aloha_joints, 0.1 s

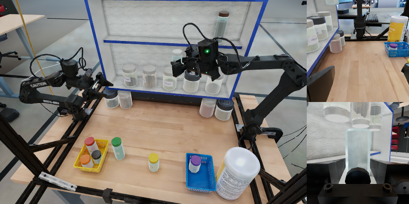R joints 1 74 67 -10 41 11, 104 -72 370, 64 73 -22, -75 66 -1, 48. L joints 5 9 23 -24 5 1, -1 239 257, -1 -98 -18, -100 1 1, 79. Camera -604 -89 740, 74 14 -66, 16 -99 -2
[0.082, 0.164, 0.402, -0.413, 0.080, 0.018, 0.99, 0.022, 1.295, 1.177, -0.181, 0.715, 0.200, 0.60]

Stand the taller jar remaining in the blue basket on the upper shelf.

[0.082, 0.164, 0.402, -0.413, 0.080, 0.018, 1.00, 0.011, 1.346, 1.365, -0.370, 0.877, 0.274, 0.34]
